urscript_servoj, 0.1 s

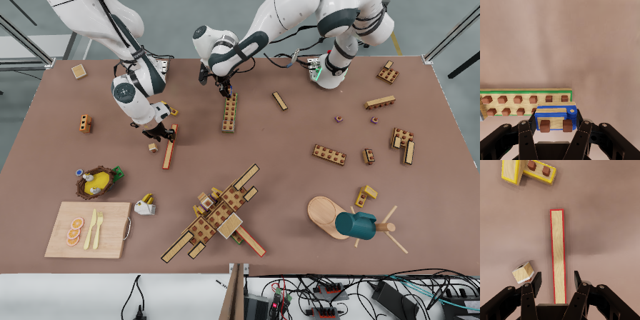R joints 2 6 20 -148 -4 155 -150, 410 -351 80, 0 0 -100, 8 100 0, 60. L joints -46 45 -41 -100 35 114 -9, 109 -47 62, 2 26 -96, -100 7 0, 64. Camera 827 28 939, -34 -2 -94, 0 100 -2
servoj([0.0384, 0.1041, 0.3527, -2.5825, -0.0665, 2.6970, -2.6125]) # right
rq_move(84) # right
servoj([-0.7965, 0.7788, -0.7242, -1.7455, 0.6149, 1.9920, -0.1512]) # left
rq_move(74) # left

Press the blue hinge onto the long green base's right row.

rq_move(86) # right
servoj([-0.8009, 0.8026, -0.7174, -1.7317, 0.6264, 2.0069, -0.1471]) # left
rq_move(187) # left
